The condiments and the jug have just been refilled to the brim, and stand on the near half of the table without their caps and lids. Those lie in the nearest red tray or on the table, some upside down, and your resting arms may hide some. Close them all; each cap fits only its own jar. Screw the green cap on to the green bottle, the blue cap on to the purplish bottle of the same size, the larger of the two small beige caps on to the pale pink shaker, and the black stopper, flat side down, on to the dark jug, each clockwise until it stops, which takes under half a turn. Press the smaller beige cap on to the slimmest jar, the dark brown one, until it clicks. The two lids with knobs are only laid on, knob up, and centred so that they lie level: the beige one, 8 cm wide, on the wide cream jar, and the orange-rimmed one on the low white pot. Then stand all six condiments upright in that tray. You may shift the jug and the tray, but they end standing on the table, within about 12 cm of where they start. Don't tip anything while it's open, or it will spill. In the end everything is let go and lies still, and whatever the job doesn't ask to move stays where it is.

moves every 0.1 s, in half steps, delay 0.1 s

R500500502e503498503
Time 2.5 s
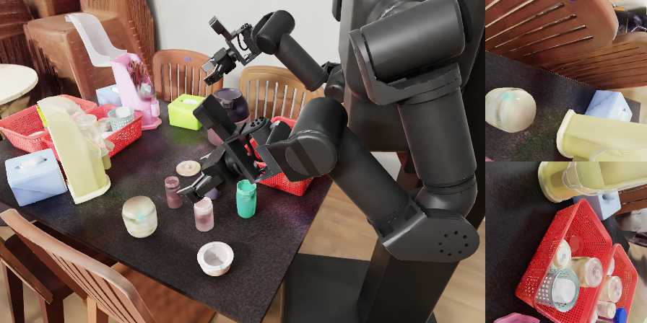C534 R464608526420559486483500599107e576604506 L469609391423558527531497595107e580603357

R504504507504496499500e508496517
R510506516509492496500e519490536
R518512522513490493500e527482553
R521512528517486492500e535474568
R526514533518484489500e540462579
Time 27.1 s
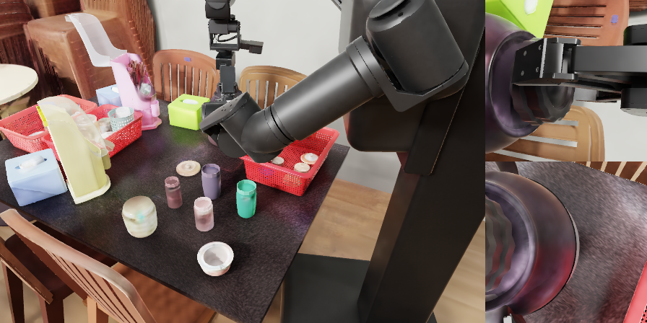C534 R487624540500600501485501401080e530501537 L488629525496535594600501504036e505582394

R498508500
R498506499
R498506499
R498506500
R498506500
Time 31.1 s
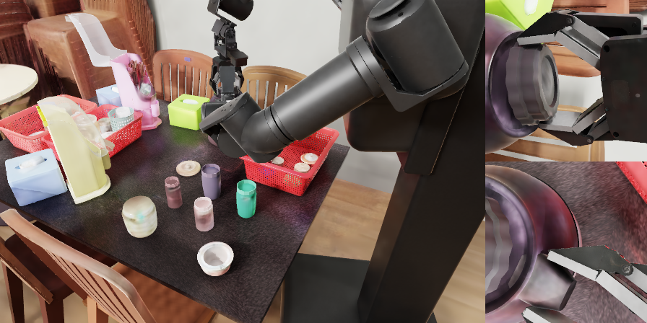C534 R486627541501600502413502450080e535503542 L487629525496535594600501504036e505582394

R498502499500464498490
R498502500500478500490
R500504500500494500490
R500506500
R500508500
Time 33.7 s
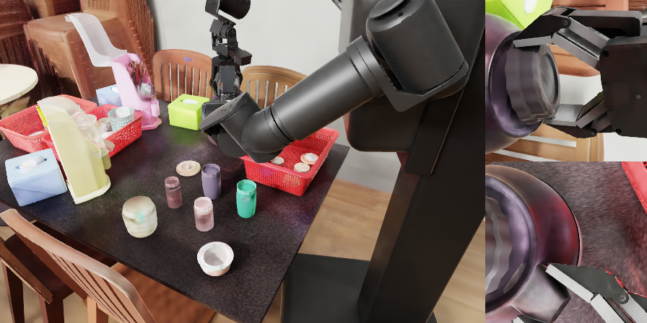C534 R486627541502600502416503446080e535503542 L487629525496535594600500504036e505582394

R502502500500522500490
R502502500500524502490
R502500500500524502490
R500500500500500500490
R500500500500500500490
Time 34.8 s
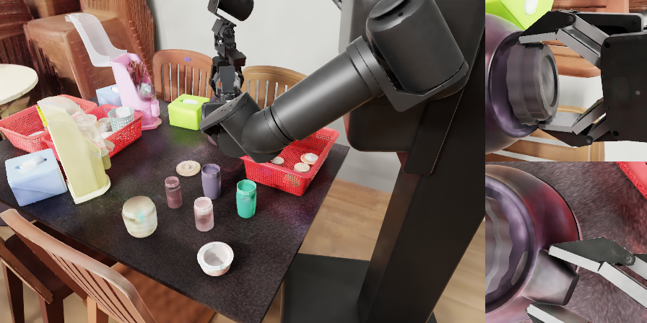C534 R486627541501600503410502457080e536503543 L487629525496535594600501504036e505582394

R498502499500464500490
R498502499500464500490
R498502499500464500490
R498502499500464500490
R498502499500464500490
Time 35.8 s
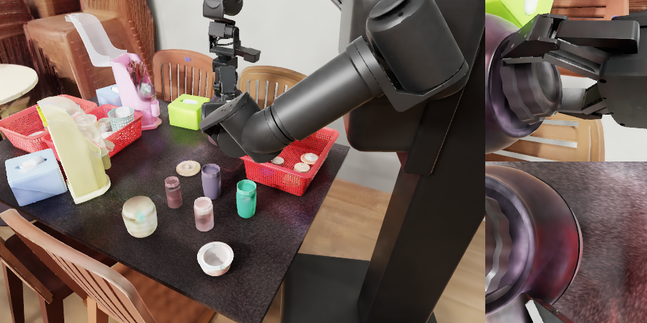C534 R486627540499600503455502411080e531503539 L487629525496535594600501504036e505582394

R500502498500464500490
R500504498500464500490
R502504500500464498490
R502504500501464498490
R502502500502480500490
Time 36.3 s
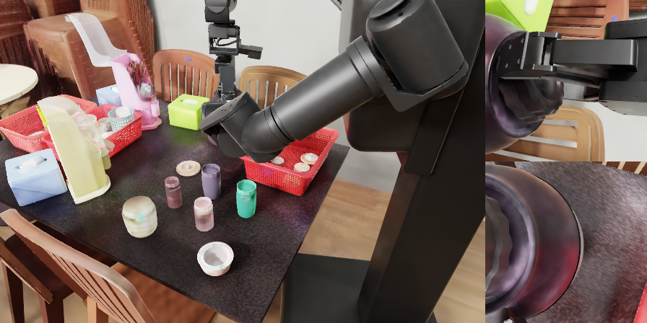C534 R486627540498600502487502401080e529503538 L487629525496535594600501504036e505582394

hold
hold
R502504501
R502504501
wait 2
R500498502499500506490
R500494502499500515490
R500490500500500518490
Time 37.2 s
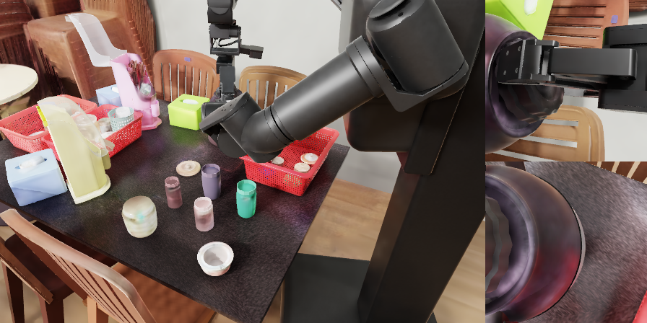C534 R485627540493600503490502401080e532502539 L487629525496535594600501504036e505582394

R502490500502500516490
R502488501502500516490
R502488501500500516490
R502488501500500516490
R502490501502500516490
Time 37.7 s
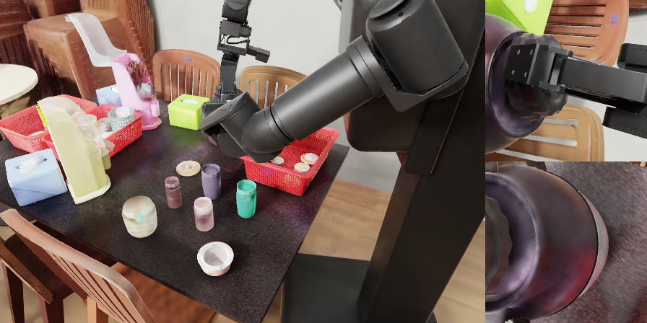C534 R485624540479598503490501401080e541500545 L488629525496535594600500504036e505582394

R504494501500502508490
R504498501
hold
hold
R503500503
R503500503
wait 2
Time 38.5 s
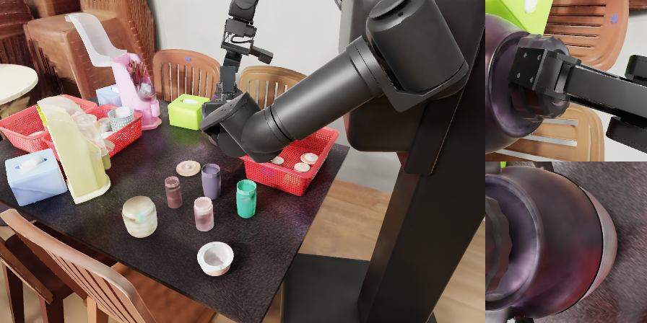C534 R485623540473596503489500401080e546500547 L488629525496535594600500504036e505582394

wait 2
R502500500
R504500501
R506502501
R508502498
R504500499
hold
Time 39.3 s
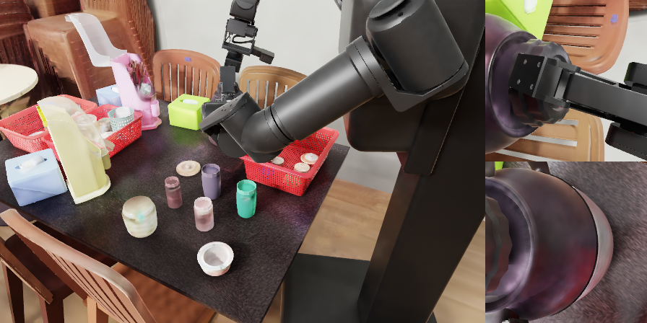C534 R486623540474596503489500401080e546500548 L488629525496535594600500504036e505582394

R500502500
R500506500
R500508500
R500508500
R498506499
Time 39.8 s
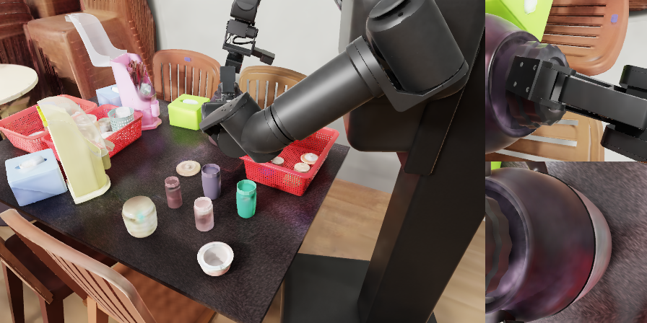C534 R487625540474596503489501401080e546500548 L488629525496535594600500504036e505582394

R498506499
R498506499
R498506500
R498506500
R500506500
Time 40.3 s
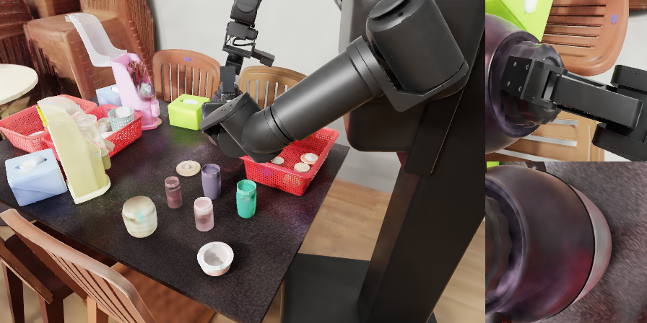C534 R487626540474596503489500401080e545501548 L488629525496535594600500504036e505582394

R500506500
R498506500
R498506500
R498506500
R500506500
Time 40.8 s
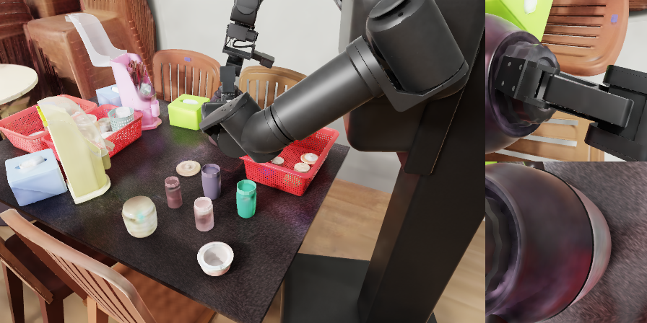C534 R487627540474596503489500401080e545502548 L488629525496535594600500504036e505582394

R498506500
R498508500
R500508500
R500500500
hold
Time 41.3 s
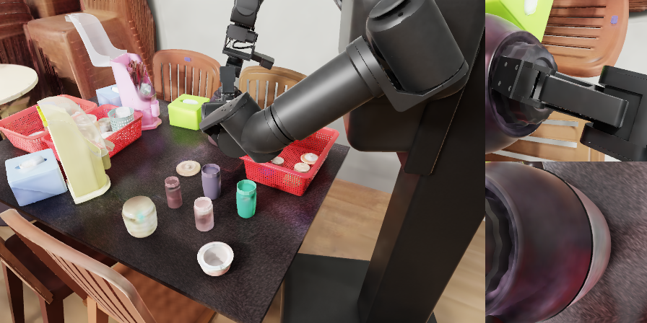C534 R486628540473596503489500401080e545503548 L487629525496535594600501504036e505582394

hold
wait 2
R500500500500500500515
R500500500500500500515
R502500500499500486512
R506502501497500470500
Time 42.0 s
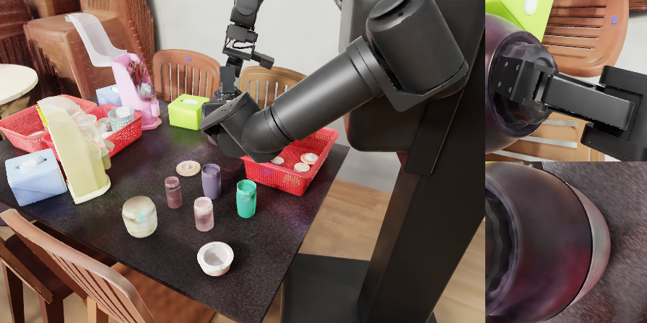C534 R487628540476597503489500401092e543503547 L487629525496535594600501504036e505582394

R496500501498498467500
R499502502498498467500
R498502500500500482472
R497504503501500496472
R502502500500500498480
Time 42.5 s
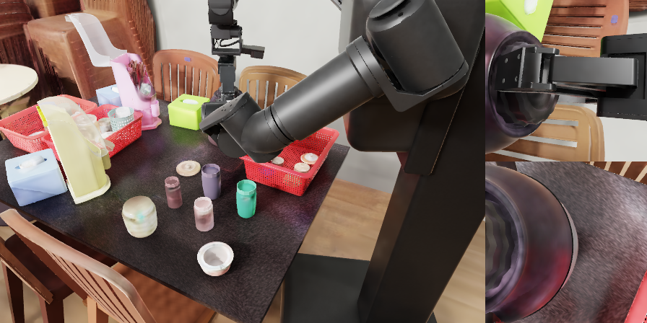C534 R488628540499600501489500401080e530503538 L487629525496535594600501504036e505582394

R500502500500500500488
R500502500500500500488
R500502500500500500488
R500502500500516500490
R500502500500532500490
R500502502500536500490
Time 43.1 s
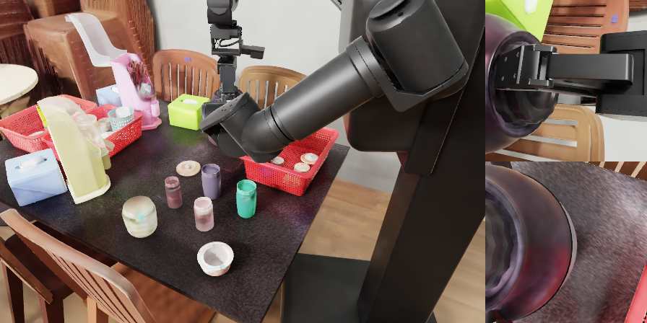C534 R488628540499600501481501402080e530503538 L488629525496535594600500504036e505582394

R499502502500536500490
R499502502499538502490
R500502502499538502490
R500500502500536502490
R500500502500536500490
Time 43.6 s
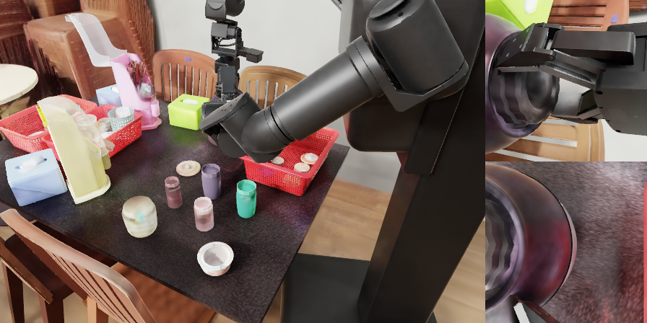C534 R487628540499600501446501416080e532503541 L488629525496535594600500504036e505582394

R500500500500536500490
R500502502500534500490
R500502502500532500490
R500500502500532500490
R500502502500532502490
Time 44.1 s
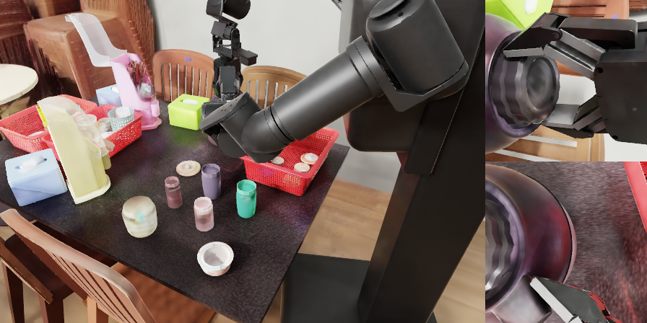C534 R487628540500600501423501436080e535503542 L488629525496535594600500504036e505582394

R500502500500532502490
R500500500500532500490
R500500502500532500490
R500500502500530500490
R500500500500530500490
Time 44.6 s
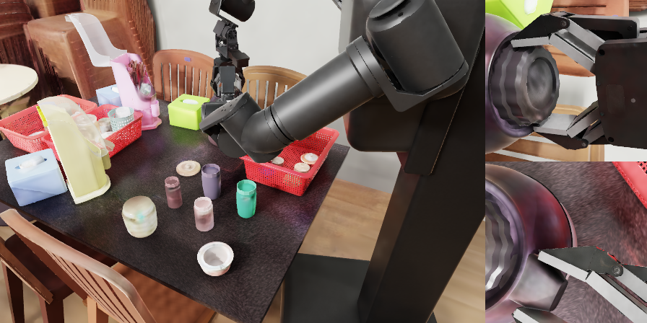C534 R487628540500600501408501461080e537503544 L488629525496535594600500504036e505582394

R500502500500530500490
R500500500500500500490
R500500500500500500490
R500500500500508500490
R500498500
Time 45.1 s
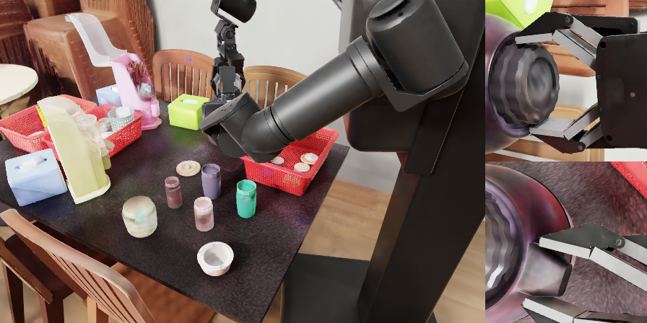C534 R487628540501600501404501471080e538503544 L487629525496535594600500504036e505582394

hold
R500498500500508500490
R500498500500516500490
R500498500500520500490
R500498500500520500490
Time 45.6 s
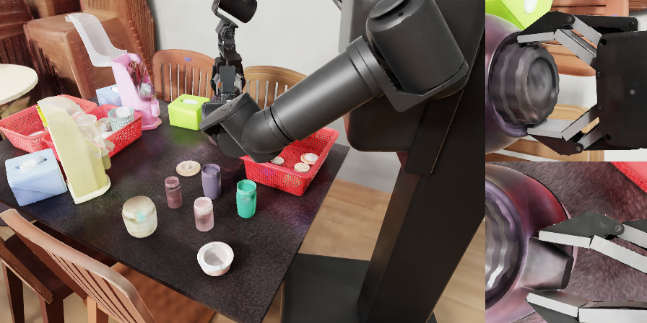C534 R487628540501600501402501481080e538503544 L488629525496534594600500504036e505582394

R500500498500518500490
R500500498500518500490
R500498498500518500490
R500500500500500500490
R500500500500500500490
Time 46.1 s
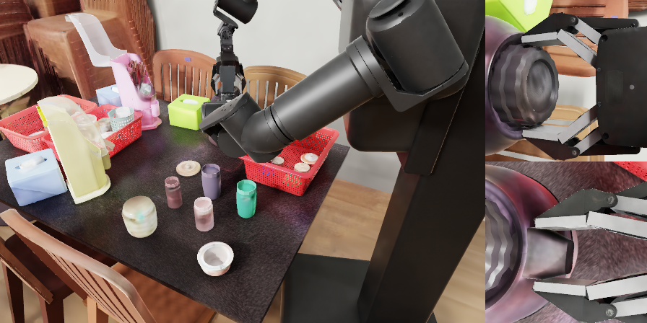C534 R487627540502600502400502492080e539503545 L487629525496534594600501504037e505582394

hold
hold
hold
hold
R500500500500500500524 L502500500500500500516
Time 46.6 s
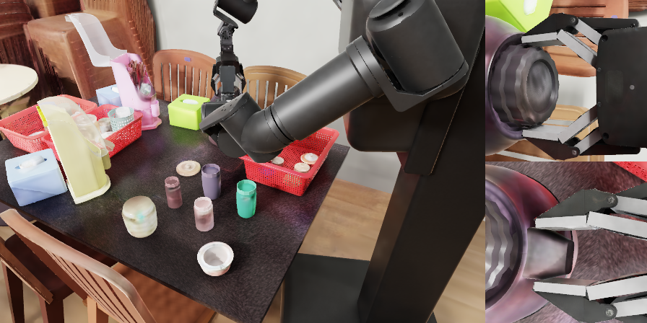C534 R487627540502600502400502494080e539502545 L487629525496535594600501504037e505582393

R500498500500500500524 L502500500500500500516
R500476500500500500518 L501492479500500500513
R500454500500500500505 L500488457
R503446487497512503500 L494484440500498502500
R510448475495524505500 L494482434502498501500
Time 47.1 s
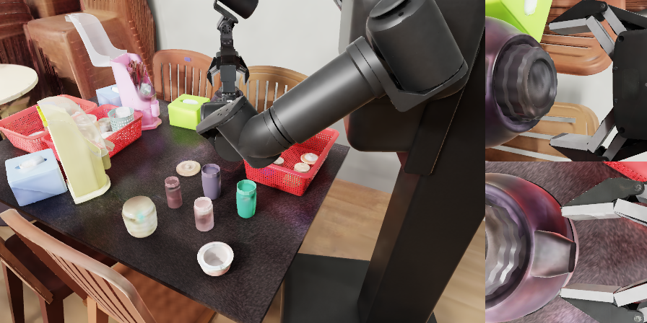C534 R488621539502600501400502498102e542499545 L488625519496533594600500504051e503581385

R523480459495526505500 L487482429506498501505
R528508446495524505500 L481482429509498502505
R536522438494522501500 L481486429509496502500
R519512460496512501500 L489494455
R521516460496514501493 L489496455504498501505
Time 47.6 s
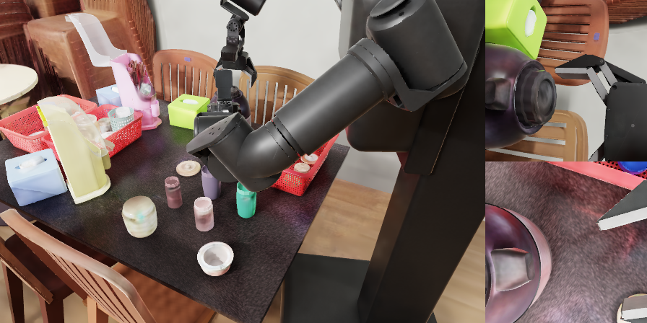C534 R494620528498600497402499518102e546497546 L484621503493527596600501507056e502580368

R526520448497522503493 L486486442506498501505
R536524436494522501495 L480490425506496501500
R521514460496512501500 L489494455
R521516460496512501500 L489496455504498501505
R526520448495520503500 L488486441509498502505
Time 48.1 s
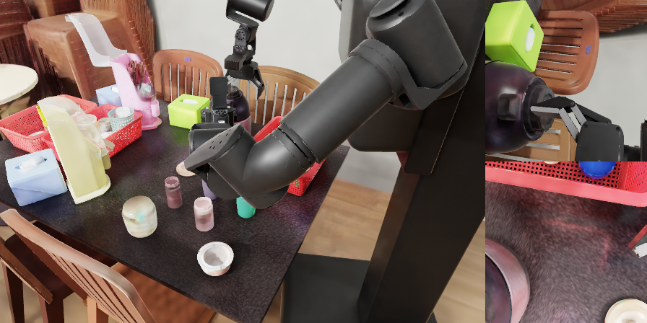C534 R500625519495600495406497534096e545500547 L481617491492521597600501508061e503579358

R536526438494522501500 L478490427508496500500
R524516461496514501500 L487494456
R523516459496512501494 L487492456504496501500
R527520450497522503494 L486484442509496502500
R536524438494524501495 L478488427509496502500
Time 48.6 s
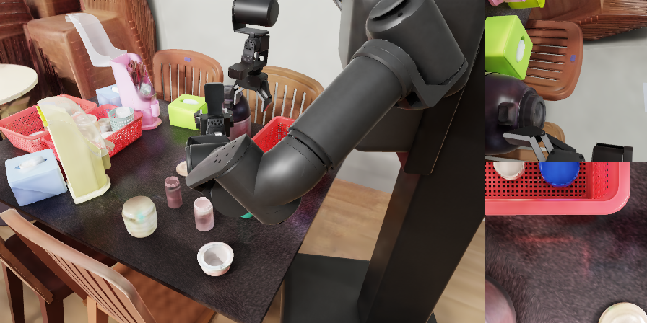C534 R507630506491599493416496553091e542507549 L477613476489513599599501511065e506577346

R523516459494512501500 L487494454
R523518459494512501500 L487494456504498501509
R525522451497522503500 L486486442508498500508
R537526440494524501500 L478488427508494500506
R524516461496512501500 L487494454
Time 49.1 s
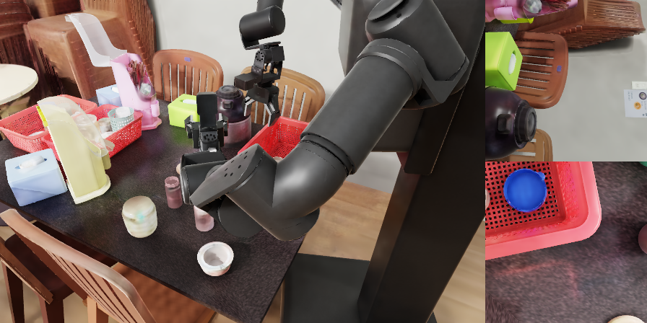C534 R512634495487599492426496567090e539514549 L474609463487506599599501513072e510575337

R523522466496512501494 L489494455504498501505
R519530460495520503494 L486486442508498500500
R534538453494524499495 L476488428508494500500
R522526470496514499500 L485496454
R520536472496516501500 L494504483
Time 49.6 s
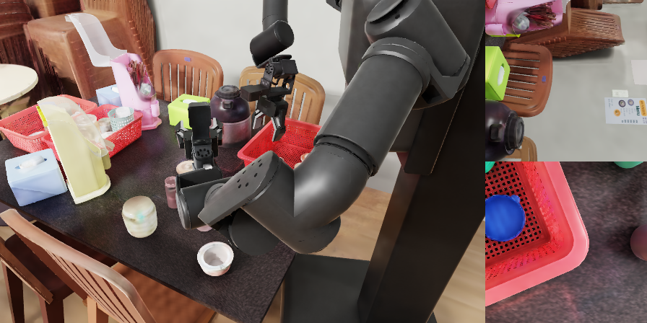C534 R519642486484598490438498579084e534525548 L470606449484499599599501516077e514572330

R512548472495524505500
R522552474494524499500
R515546484496518499494
R508540492496514501494
R503532495499512502495
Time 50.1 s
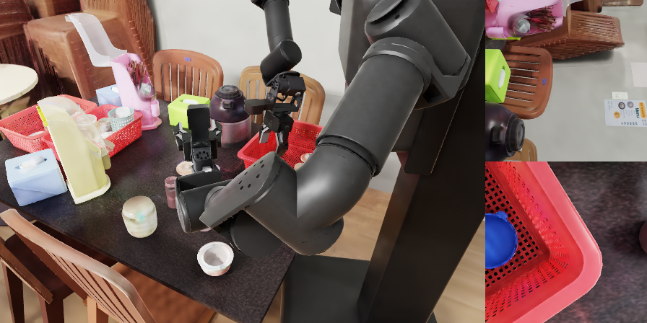C534 R521652481479597490454500589079e532537547 L470606449484499599599500516077e515572329

R503526497498510500500
R501520496498506500500
R499518496499504502500
R499514496499504502500
R500512498500506500500
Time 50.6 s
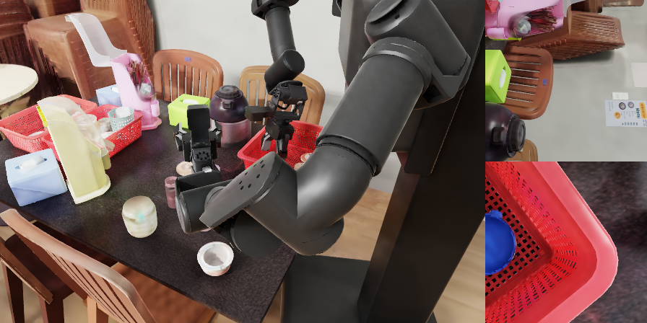C534 R522658481478597490460501592078e532543546 L470606449484500599599501516077e515572329

R497512497
R497512497499504502500
R500510498
R500506500
hold
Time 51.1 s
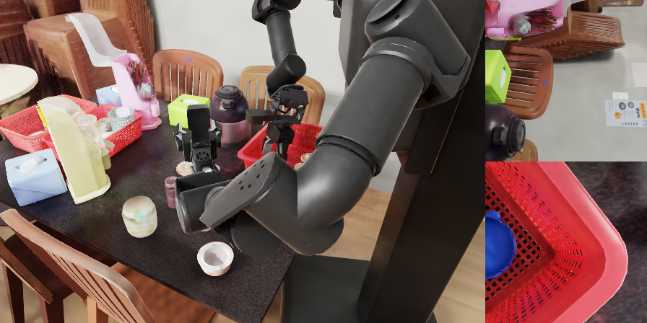C534 R522660480478597490463501593078e532546545 L470606449484500599599501516077e515572329

hold
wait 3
R495516497
R491530496
R493532498
R498522499
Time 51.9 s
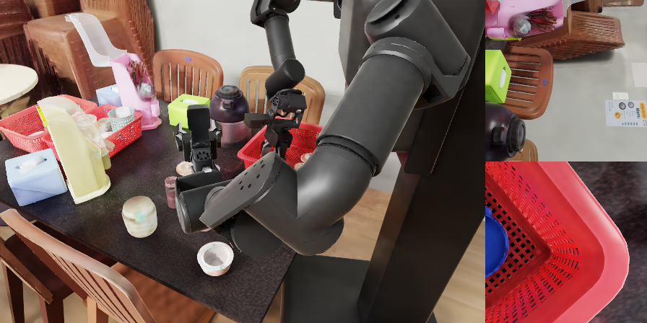C534 R520664480477597490463500593078e531548544 L470606449484500599599501516077e515572329

R498518499
R497516497
R497516497
R498514499
R498512499
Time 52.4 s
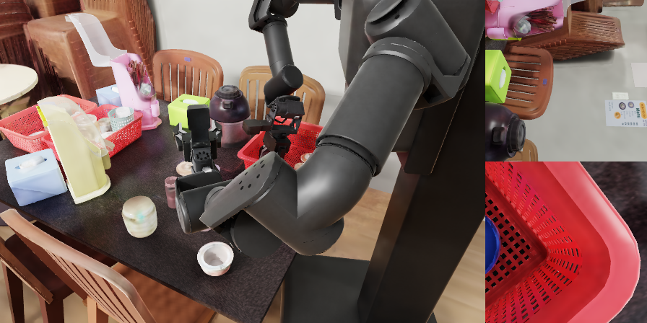C534 R519668480477597490463500593078e530551542 L470606449484500599599501516077e515572329

R498512499
R500512498
R500508498
R501504498500500500469
R500502500500500500469
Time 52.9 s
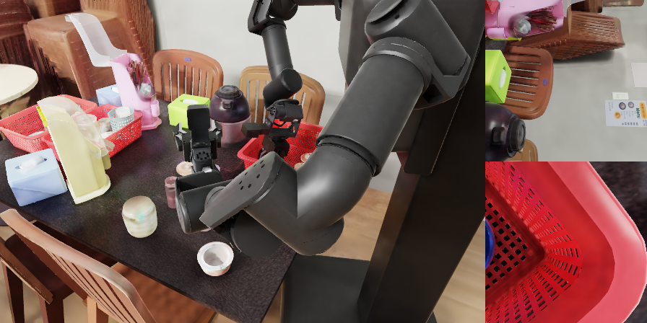C534 R519670479477597490463500593073e529552541 L470606449484500599599501516077e515572329

R500502500500500500479
R500500500500500500488
R500500502500500498488
R502502501500500498488
hold
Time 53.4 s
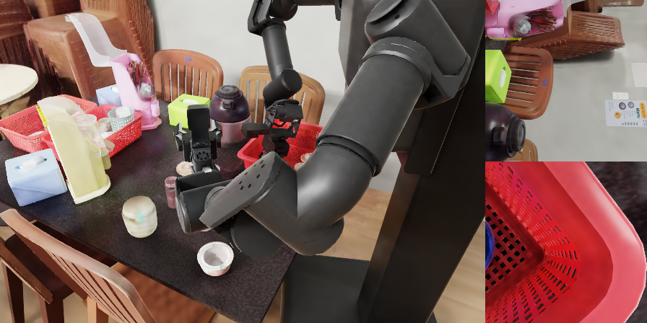C534 R519670479477597490463501593060e529552541 L470606449484500599599501516077e515572329

hold
hold
R500474502
R502448501496502499490 L500500498
R497428497481504496490
R499424496467504492490
